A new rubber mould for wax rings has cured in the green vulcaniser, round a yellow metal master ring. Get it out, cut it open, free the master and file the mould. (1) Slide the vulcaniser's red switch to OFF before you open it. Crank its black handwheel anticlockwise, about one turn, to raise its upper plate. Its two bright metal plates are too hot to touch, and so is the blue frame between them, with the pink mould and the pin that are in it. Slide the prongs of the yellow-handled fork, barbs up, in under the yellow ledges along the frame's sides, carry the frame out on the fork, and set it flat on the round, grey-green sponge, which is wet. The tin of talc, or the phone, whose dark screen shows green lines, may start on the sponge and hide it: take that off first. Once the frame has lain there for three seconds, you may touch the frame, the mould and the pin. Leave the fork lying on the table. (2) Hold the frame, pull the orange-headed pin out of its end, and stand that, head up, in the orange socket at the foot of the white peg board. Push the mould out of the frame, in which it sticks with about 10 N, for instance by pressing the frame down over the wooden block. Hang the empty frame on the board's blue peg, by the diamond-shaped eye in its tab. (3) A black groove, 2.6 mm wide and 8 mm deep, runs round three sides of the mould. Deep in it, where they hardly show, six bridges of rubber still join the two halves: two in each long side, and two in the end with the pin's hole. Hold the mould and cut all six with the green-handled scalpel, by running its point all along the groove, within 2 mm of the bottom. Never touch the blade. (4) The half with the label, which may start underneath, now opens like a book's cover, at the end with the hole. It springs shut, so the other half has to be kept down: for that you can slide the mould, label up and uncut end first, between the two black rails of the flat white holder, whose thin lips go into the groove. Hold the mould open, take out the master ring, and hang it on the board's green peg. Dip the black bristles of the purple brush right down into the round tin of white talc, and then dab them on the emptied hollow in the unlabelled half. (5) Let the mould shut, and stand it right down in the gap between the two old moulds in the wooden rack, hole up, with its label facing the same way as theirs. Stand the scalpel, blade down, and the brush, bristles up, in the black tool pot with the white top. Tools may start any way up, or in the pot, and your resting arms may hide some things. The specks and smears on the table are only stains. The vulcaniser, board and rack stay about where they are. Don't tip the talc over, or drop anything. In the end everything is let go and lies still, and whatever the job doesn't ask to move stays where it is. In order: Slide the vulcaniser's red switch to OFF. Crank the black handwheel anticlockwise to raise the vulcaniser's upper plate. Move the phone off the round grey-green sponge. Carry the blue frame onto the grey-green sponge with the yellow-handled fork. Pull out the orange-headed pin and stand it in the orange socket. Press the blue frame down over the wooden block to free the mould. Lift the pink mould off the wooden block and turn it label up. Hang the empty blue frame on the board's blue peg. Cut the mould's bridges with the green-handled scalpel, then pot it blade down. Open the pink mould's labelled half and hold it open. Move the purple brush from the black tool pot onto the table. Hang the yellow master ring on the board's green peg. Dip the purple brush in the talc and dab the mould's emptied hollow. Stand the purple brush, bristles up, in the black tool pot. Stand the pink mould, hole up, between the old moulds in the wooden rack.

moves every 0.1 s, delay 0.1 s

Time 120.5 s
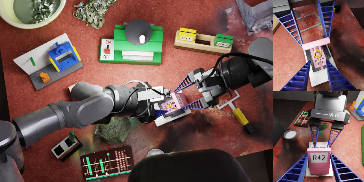C577 R529760301419548467463500593054e602685271 L524768300577563508510500400040e425691259

L504504501500504500500
L509508502500507500500
L511510502499504499500
L510511502
L507508500
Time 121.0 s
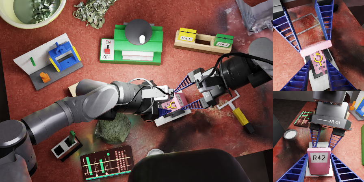C577 R529760301419548467463500593054e602685271 L528771300578562502503500400040e430694260

L504505500
L501503500500500500460
L501501499500500500460
L500500499500500500475
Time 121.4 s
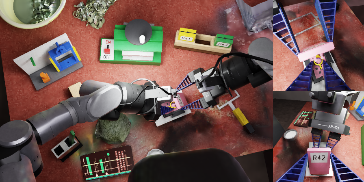C577 R529760301419548467463500593054e602685271 L529773300578562502503500400024e432695260

L500500499500500500478
L500500500500500500478
L500500500500500500478
L499499500
L499497500
L499493500
L498491500
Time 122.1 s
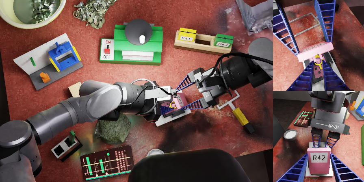C577 R529760301419548467463500593054e602685271 L529772300578562502503500400023e431694259

L478478500
L458466500501501501490
L447468507507505507490
L446474510511510513490
